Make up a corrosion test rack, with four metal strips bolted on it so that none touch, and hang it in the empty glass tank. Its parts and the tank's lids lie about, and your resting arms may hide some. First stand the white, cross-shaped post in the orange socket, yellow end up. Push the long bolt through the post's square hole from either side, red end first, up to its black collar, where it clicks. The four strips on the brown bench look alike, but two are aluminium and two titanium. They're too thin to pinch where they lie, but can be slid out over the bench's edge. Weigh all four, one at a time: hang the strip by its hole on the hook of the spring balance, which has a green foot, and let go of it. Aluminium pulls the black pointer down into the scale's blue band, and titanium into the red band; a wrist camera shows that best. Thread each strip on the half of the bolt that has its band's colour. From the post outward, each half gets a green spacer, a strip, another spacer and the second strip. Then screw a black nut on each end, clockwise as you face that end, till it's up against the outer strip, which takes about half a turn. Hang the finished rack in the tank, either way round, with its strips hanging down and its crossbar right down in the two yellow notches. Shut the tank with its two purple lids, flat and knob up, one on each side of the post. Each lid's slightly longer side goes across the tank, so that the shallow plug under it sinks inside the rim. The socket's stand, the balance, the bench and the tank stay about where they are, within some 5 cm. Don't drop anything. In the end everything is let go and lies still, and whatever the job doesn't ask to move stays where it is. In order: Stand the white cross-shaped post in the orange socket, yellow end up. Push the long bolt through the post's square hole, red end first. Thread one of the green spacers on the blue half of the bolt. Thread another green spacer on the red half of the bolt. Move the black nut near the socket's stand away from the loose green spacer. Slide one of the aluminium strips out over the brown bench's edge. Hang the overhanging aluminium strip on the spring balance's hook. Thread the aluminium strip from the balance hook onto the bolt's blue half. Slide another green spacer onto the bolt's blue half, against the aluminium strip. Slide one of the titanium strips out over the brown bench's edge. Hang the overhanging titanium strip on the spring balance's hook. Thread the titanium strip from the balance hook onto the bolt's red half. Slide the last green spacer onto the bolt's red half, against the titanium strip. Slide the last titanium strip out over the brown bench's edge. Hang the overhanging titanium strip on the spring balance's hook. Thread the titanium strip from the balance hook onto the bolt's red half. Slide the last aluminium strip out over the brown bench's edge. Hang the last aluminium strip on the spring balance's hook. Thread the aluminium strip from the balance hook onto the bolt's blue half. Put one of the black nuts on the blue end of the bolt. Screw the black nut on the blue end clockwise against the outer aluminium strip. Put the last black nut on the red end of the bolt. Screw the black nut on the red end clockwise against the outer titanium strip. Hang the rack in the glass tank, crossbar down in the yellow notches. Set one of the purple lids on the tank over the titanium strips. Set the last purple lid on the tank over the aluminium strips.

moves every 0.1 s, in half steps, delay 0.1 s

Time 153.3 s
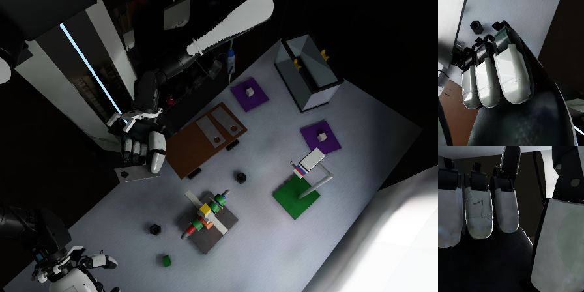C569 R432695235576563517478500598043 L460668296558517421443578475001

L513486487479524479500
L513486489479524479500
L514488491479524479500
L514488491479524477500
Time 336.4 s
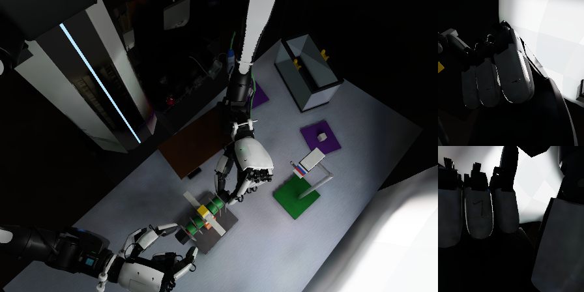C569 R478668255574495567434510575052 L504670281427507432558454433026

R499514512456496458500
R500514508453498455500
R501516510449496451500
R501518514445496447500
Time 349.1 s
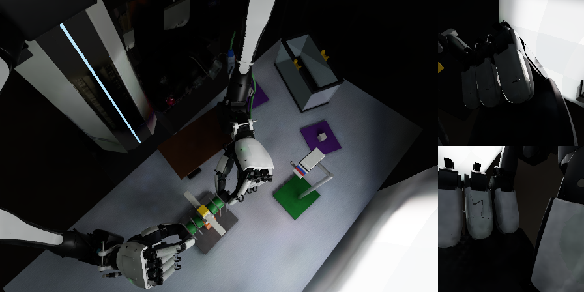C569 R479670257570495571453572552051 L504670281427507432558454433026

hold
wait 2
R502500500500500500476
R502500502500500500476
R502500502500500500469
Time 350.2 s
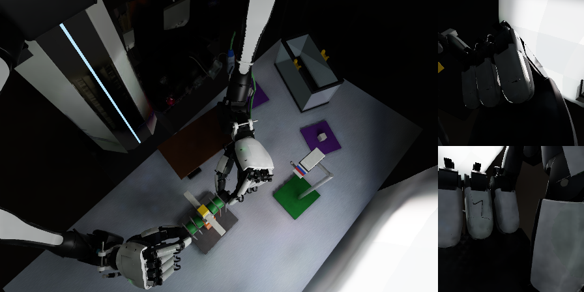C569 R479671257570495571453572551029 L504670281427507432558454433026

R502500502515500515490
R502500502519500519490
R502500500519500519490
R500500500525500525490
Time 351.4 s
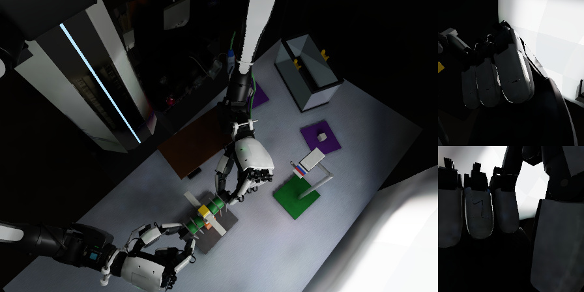C569 R479671258574491567433502575029 L504670281427507432559454433026

R500498498528500528490
R500496498528500526490
R500496498526500527490
R500498496513498517533
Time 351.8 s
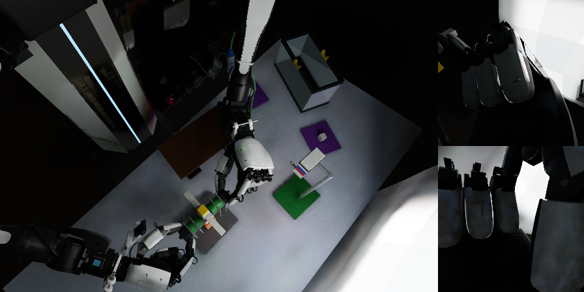C569 R479671258576492565436470571029 L504670281427507432558454433026

R502498496502498506533
R502498498500500500523
R502498500500502500514
R502498500500500500509
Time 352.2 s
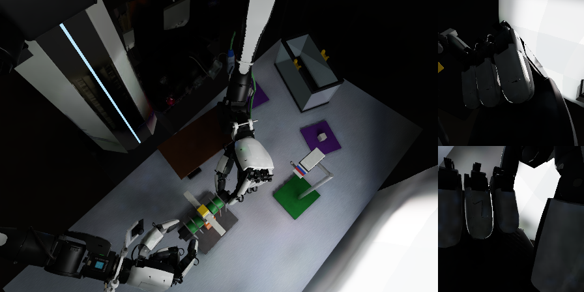C569 R479671258575494565437467570047 L504670281427507432558454433026

R502496500500500498507
R502500498500500500506
R500500500500500500505
R500500500500500500505
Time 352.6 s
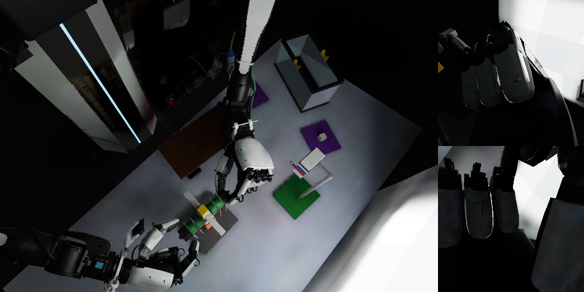C569 R479671258575494566436467570051 L504670281427507432558454433026

R498500498500500500505
R496500496500500500505
R496500496483500485500
R498502496468500472500
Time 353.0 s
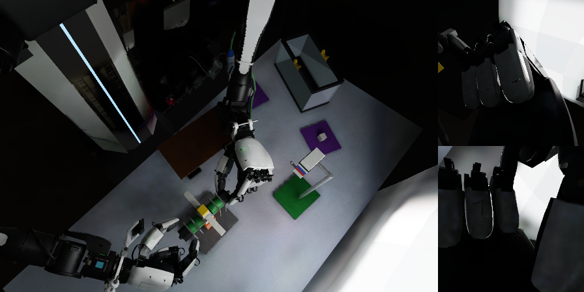C569 R479670257575494566435474571051 L504670281427507432558454433026

R496504502464500466500
R497510510462500466500
R497512512462498464500
R497512512460498462500
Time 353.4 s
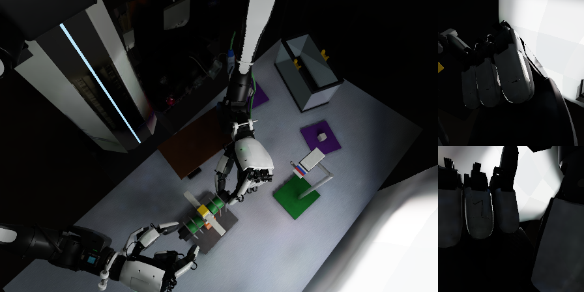C569 R479669256574494567434507575051 L504670281427507432558454433026

R497516510456498458500
R496514508453498455500
R499516510447498451500
R501516510445498447500
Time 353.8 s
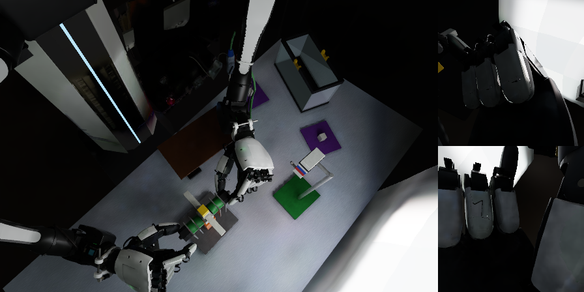C569 R479668256572495569446557561051 L504670281427507432558454433026

R501518512470496468500
R503520512493498490500
R503514510
R498504504
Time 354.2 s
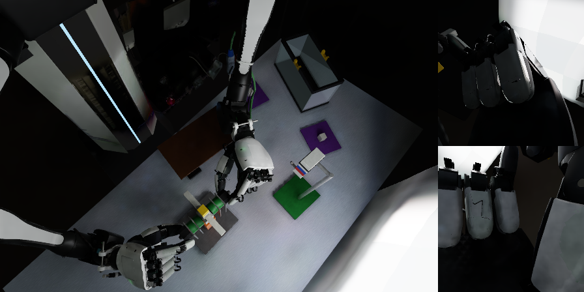C569 R479670257571494570454572552051 L504670281427507432558454433026

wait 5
R502500504
R504502506
R502500504500500500476
R502500502500500500476
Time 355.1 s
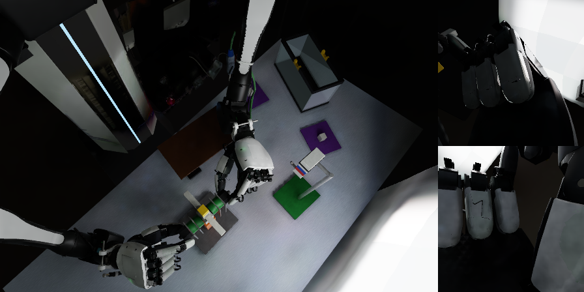C569 R479671257571495570454572552050 L504670281427507432558454433026

R502500502500500500484
R502500502500500500494
hold
hold
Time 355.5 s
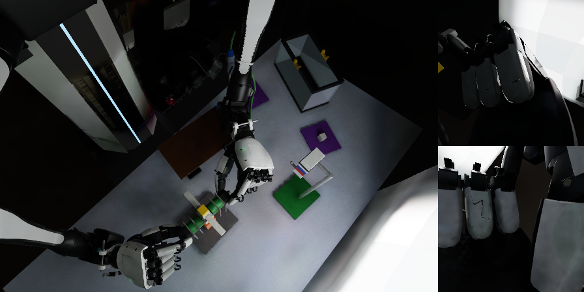C569 R479671257571495570454572552033 L504670281427507432558454433026

hold
R500500500500500500484
R500500500500500500484
R500500500500500500489
R500500500500500500490
R500500500500500500490
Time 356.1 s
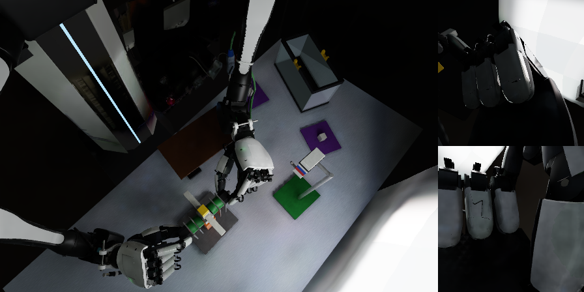C569 R479671257571495570454572552029 L504670281427507432558454433026

R500500500511500509490
R500500500521500519490
R500500500525500525490
R500500500525500525490
R498498498528500526490
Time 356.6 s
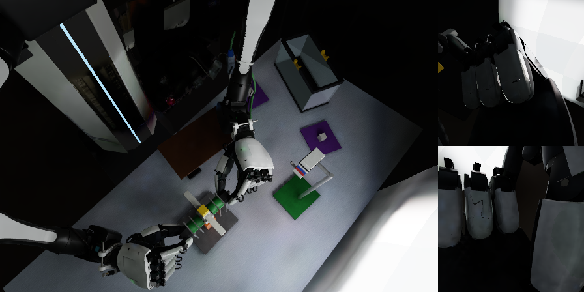C569 R479671258572493569446556563029 L504670281427507432558454433026

R498498498528500526490
R498498498526500527490
R500498498525500525490
R500498498525500525490
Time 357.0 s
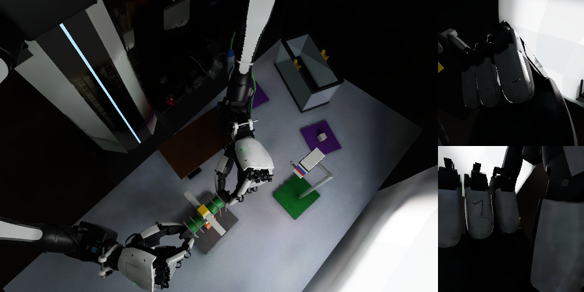C569 R479671258573492568438533571029 L504670281427507432558454433026

R500498498526500527490
R498498498526500527490
R498498498525500525490
R500498498525500525490
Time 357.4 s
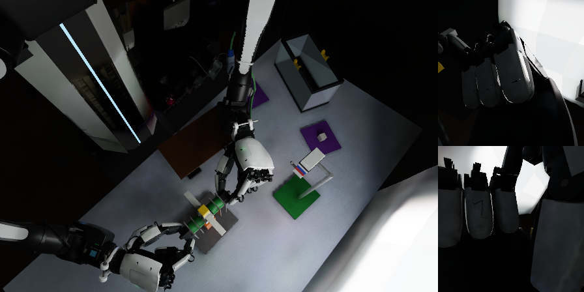C569 R479671258574491566434508575029 L504670281427507432558454433026

R500498498525500525490
R500498498526500527490
R500498498525500525490
R500498498525500525490
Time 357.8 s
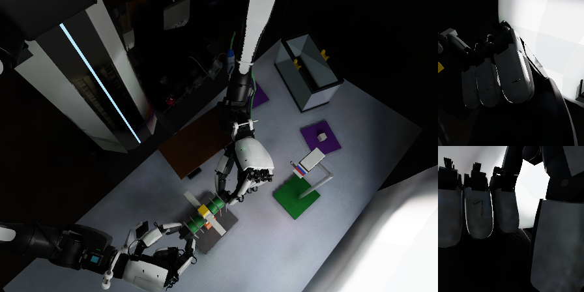C569 R479671258576492565435483574029 L504670281427507432559454433026

R500498498525500525490
R500498498513498515533
R502498498502498506533
R502498498500500500523
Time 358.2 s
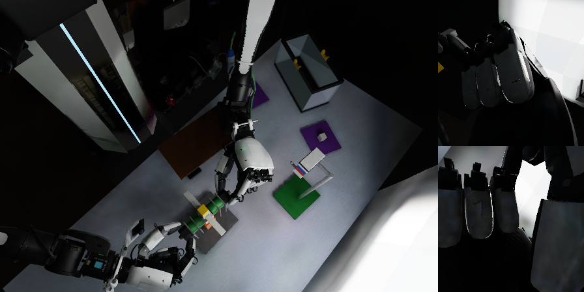C569 R479671258576493565437468571037 L504670281427507432558454433026

R502498498500502500514
R500500498500502500509
R502498500502500500507
R500498500502500500506
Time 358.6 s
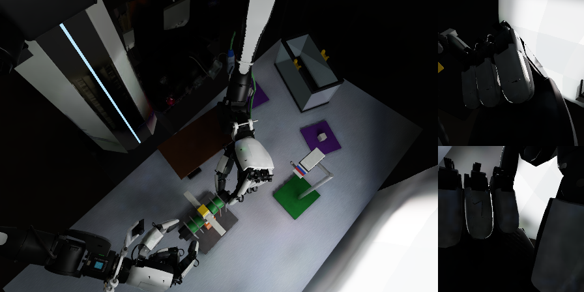C569 R479671258576494565437468571050 L504670281427507432558454433026

R500500498500500500505
R500500500500500500505
R498500498
R496500496
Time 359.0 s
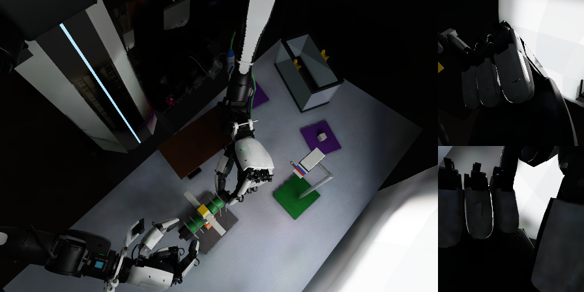C569 R479671258576493565437467570051 L504670281427507432558454433026

R496500496483500487500
R498500496468500474500
R498502502466500468500
R496510508466500468500
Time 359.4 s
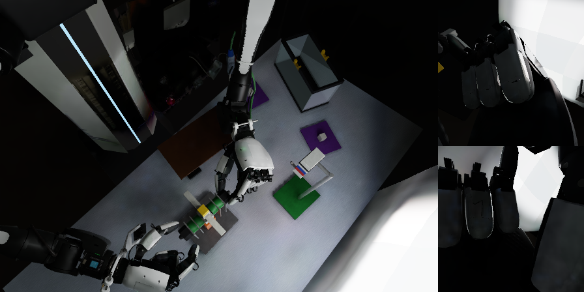C569 R479669256575494565434492575051 L504670281427507432558454433026

R497512512464498466500
R497512512462498464500
R497512510460498462500
R499514510458498460500
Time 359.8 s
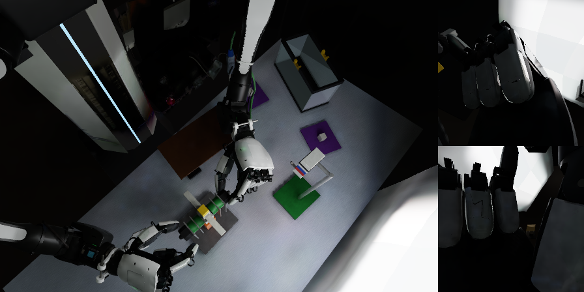C569 R479669256574493567437530572051 L504670281427507432558454433026

R499516510475498475500
R501516512496498492500
R500510508
R500504504
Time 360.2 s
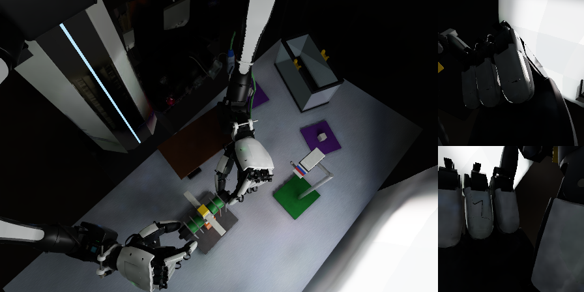C569 R479671258573493568441544568051 L504670281427507432558454433026

R498502502
hold
R500500502
R504500506
R504500506498498500476
R502498504500498500476
R502498500500500500484
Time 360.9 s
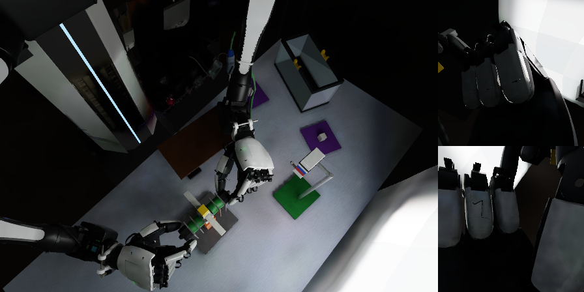C569 R479671258573494569440544567043 L504670281427507432558454433026

R502498500500500500494
hold
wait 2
R500500500500500500484
R500500500500500500484
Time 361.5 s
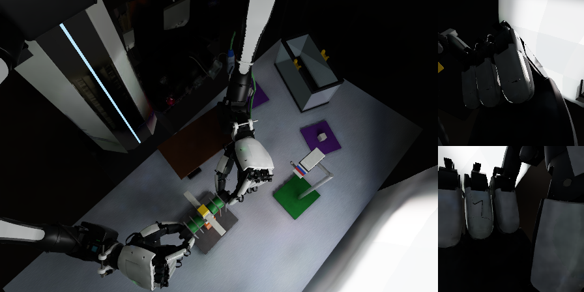C569 R479671258573494569440544567028 L504670281427507432558454433026

R500500500500500500489
R500500502500500500492
R500500500500500500492
R500500500500500500492
R500500500511500509490
R498500500523500521490
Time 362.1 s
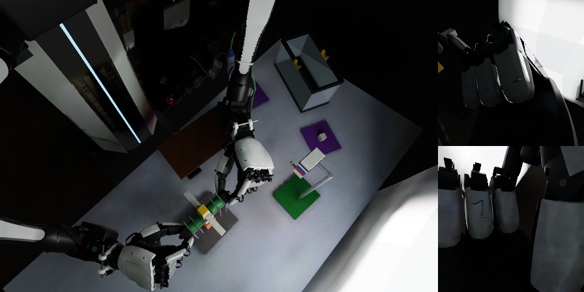C569 R479671258572493568440541568027 L504670281427507432558454433026

R498500498528500526490
R498500496526500527490
R498498496526502527490
R498498496526502527490
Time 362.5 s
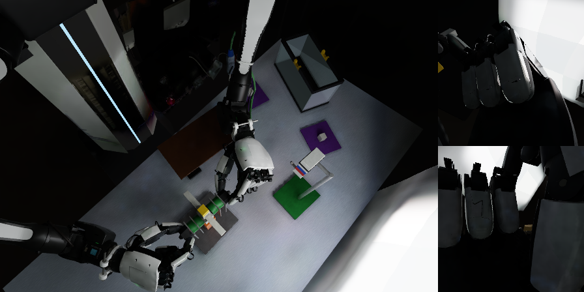C569 R479671258573492568435519573027 L504670281427507432558454433026

R498498498526500527490
R498498496526500527490
R500496496526500527490
R500496496526500527490
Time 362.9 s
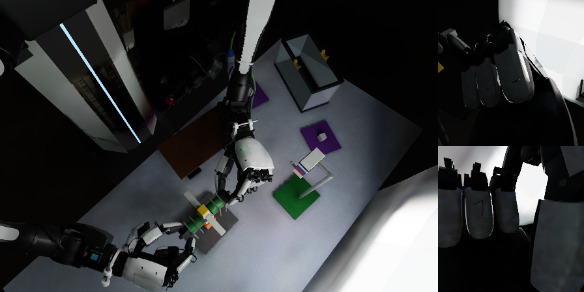C569 R479671258575492566434493574027 L504670281427507432558454433026

R500498496525502525490
R500498496525500525490
R500498498515500515535
R500500496502500508535
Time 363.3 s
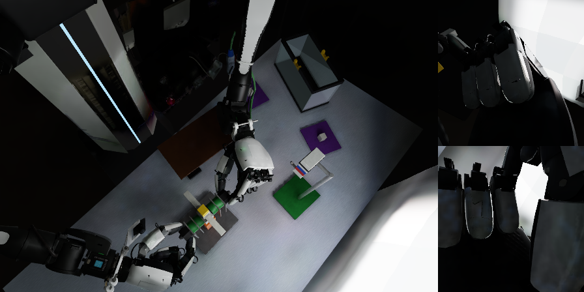C569 R479671258576492565436469571029 L504670281427507432558454433026

R500498500500500502525
R500496498500500500515
R500496498500500498510
R500498498500500498507
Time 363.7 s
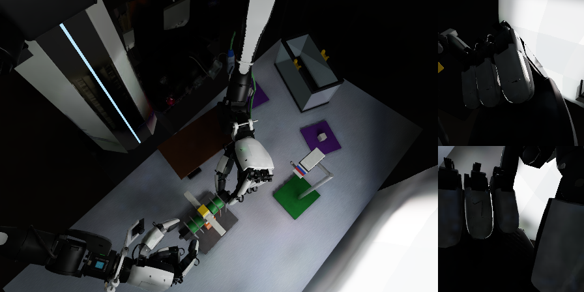C569 R479671258576494565437467570049 L504670281427507432558454433026

R500500500500500500506
R500500500500500500505
R500500500500500500505
R498502498500500500505
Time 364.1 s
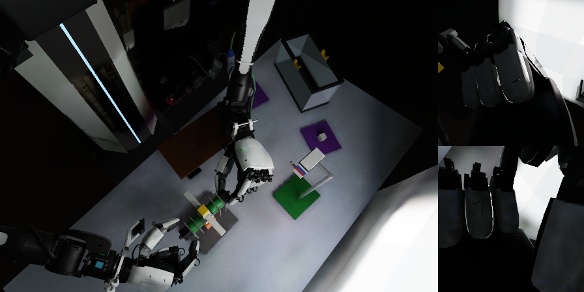C569 R479671258576494565437468570051 L504670281427507432558454433026

R496500496
R496500498485500487500
R498500498470500474500
R496504502466500468500
